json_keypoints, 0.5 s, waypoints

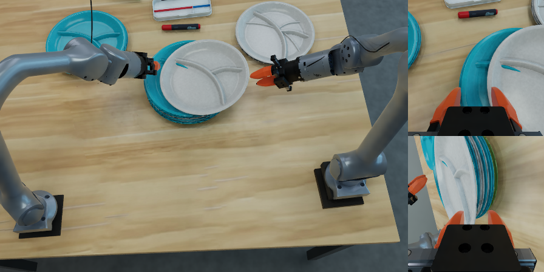R 280 -210 135, 23 78 -58, -17 -56 -81, 31. L 362 85 132, 52 -27 -81, -30 -95 12, 42. Camera -260 -26 999, 41 -2 -91, -10 -99 -2
{"right": {"points": [252.4, -303.8, 205.2, 284.7, -196.4, 155.6, 276.0, -224.6, 114.6]}, "left": {"points": [299.5, 117.3, 229.2, 352.7, 55.5, 135.9, 371.2, 113.9, 128.2]}}

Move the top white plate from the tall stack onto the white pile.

{"right": {"points": [252.4, -303.8, 205.3, 284.7, -196.4, 155.7, 276.0, -224.5, 114.8]}, "left": {"points": [310.2, 149.8, 232.8, 364.6, 88.5, 139.8, 382.3, 147.7, 132.0]}}
